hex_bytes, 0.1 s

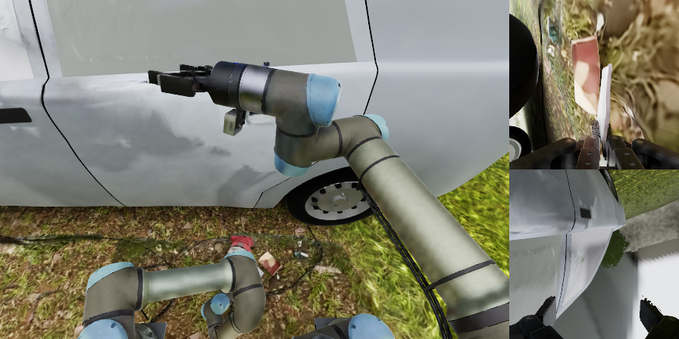R -167 235 441, -93 5 37, -37 -32 -87, 88. L 14 1352 440, 48 52 70, -42 84 -34, 5. Camera 1409, 2 76 65, 100 -2 0

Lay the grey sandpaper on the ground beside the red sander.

8008008008008008000107FE8277FB800805825FE8
